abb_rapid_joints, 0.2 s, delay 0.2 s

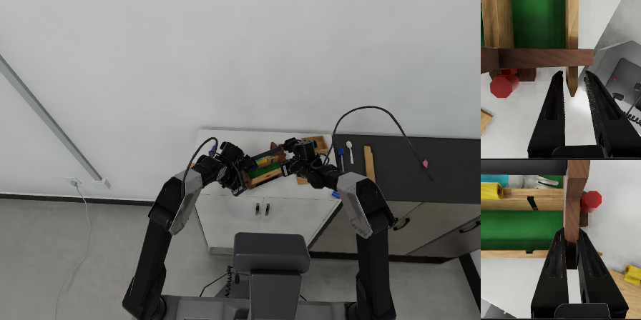R joints 25 125 -86 2 0 -3, 489 -104 76, 65 33 -68, 45 -89 0, 10. L joints -30 127 -98 33 -15 29, 394 51 53, 22 -45 -87, -89 -46 1, 20. Camera -84 50 927, 56 2 -83, 3 -100 0
T_ROB_R: MoveAbsJ [24.6,124.9,-86.0,1.7,0.1,-2.9], vmax, fine, tool0;
T_ROB_R: g_MoveTo 9.9;
T_ROB_L: MoveAbsJ [-30.5,126.7,-97.8,32.7,-15.0,29.5], vmax, fine, tool0;
T_ROB_L: g_MoveTo 19.8;

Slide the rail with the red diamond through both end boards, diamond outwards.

T_ROB_R: MoveAbsJ [24.6,125.7,-87.8,4.8,0.0,-2.9], vmax, fine, tool0;
T_ROB_R: g_MoveTo 0.0;
T_ROB_L: MoveAbsJ [-29.6,123.7,-99.3,35.8,-15.6,31.4], vmax, fine, tool0;
T_ROB_L: g_MoveTo 20.1;
